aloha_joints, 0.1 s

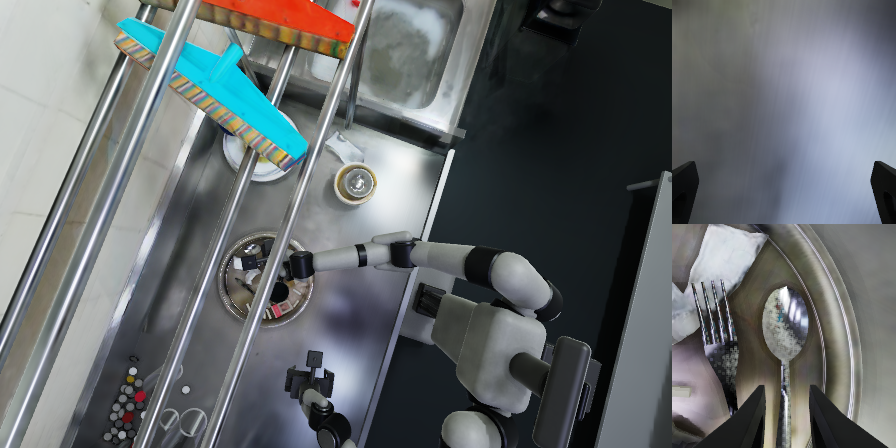R joints -30 -6 -22 -73 0 64 -2, 641 -33 81, 60 7 -79, 41 -88 23, 23. L joints -39 87 -48 -132 8 37 -52, 381 268 122, 13 -13 -98, -98 -16 -10, 90. Camera 420 -110 1081, 2 -8 -100, -95 -31 0
[-0.678, 1.524, -0.838, -2.312, 0.148, 0.651, -0.908, 1.00, -0.530, -0.110, -0.387, -1.271, -0.004, 1.120, -0.036, 0.25]

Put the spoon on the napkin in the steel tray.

[-0.681, 1.518, -0.831, -2.301, 0.149, 0.653, -0.926, 1.00, -0.540, 0.033, -0.433, -1.497, 0.089, 1.268, -0.097, 0.57]
